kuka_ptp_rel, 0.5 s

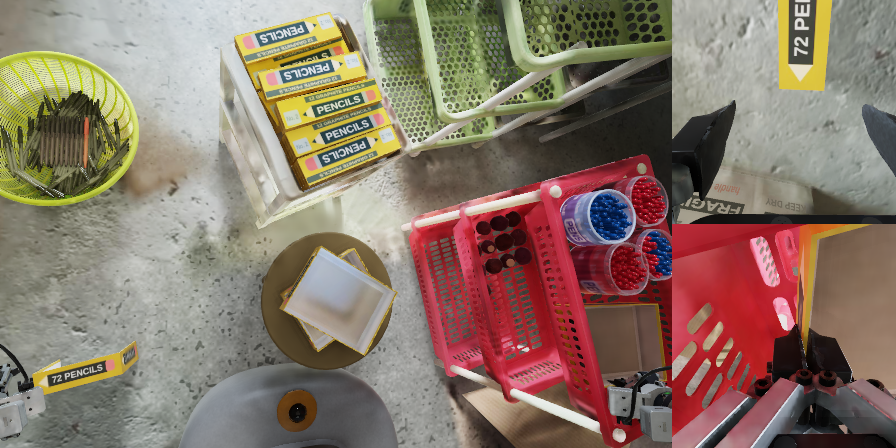R joints -38 -59 -16 120 24 4 -56, 191 -581 590, -1 -31 -95, 100 -4 1, 3. L joints 31 10 43 -99 -11 6 43, 219 559 266, 0 0 -100, -99 -16 0, 78. Camera 442 191 1253, 11 -29 -95, -3 -96 28

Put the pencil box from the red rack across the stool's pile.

R: PTP_REL {A1 1.48, A2 -2.98, A3 2.22, A4 -2.13, A5 2.99, A6 3.83, A7 -4.07}
R: GRIP(0.4)
L: GRIP(78.5)
